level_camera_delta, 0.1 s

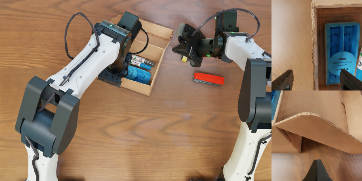R 157 853 434, -74 63 24, 33 2 95, 0. L -40 822 329, -2 100 2, 36 -2 93, 54. Camera 914, 3 95 32, 100 -3 0

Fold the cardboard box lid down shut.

R500500500 L499497498500498497501
